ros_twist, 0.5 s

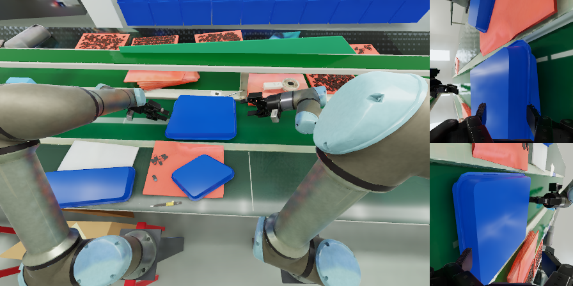R 595 -121 122, 24 84 -48, 4 49 87, 88. L 599 271 52, -16 -90 -40, 5 40 -92, 55. Camera 65 -1 754, 47 2 -88, 1 -100 -2

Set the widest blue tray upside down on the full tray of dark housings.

right_twist: {linear: {x: 0.000, y: 0.000, z: 0.000}, angular: {x: 0.00, y: 0.00, z: 0.00}}
right_gripper: {position: 0.088}
left_twist: {linear: {x: -0.017, y: 0.024, z: 0.041}, angular: {x: 0.02, y: 0.01, z: 0.00}}
left_gripper: {position: 0.072}
